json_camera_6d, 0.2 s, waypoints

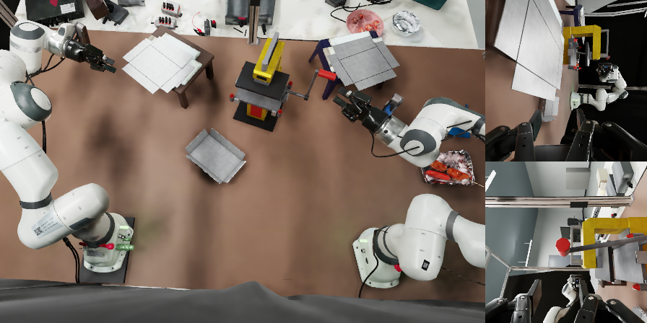R 327 -223 1065, -76 -62 21, -2 34 94, 51. L -517 -379 1251, 92 36 15, 26 -28 -92, 51. Camera 1286, 2 -35 -94
{"right": {"position": [0.327, -0.223, 1.065], "rotation": [0.655, -0.706, 0.269, -0.015, 0.343, 0.939], "gripper": 0.051}, "left": {"position": [-0.517, -0.379, 1.251], "rotation": [0.287, -0.889, 0.357, 0.263, -0.285, -0.922], "gripper": 0.051}}

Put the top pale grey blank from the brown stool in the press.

{"right": {"position": [0.327, -0.222, 1.064], "rotation": [0.652, -0.707, 0.272, -0.017, 0.346, 0.938], "gripper": 0.051}, "left": {"position": [-0.484, -0.337, 1.302], "rotation": [0.344, -0.877, 0.336, 0.139, -0.306, -0.942], "gripper": 0.051}}
